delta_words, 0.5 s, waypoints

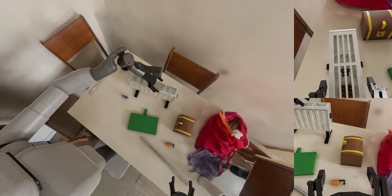R 163 605 -237, 20 29 94, 98 -3 -20, 72. L 76 645 260, 72 64 -26, -35 1 -94, 70. Camera 871, 0 96 27, 100 0 0

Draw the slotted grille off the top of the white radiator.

L down 11 away 1 tipaway 0 close 4
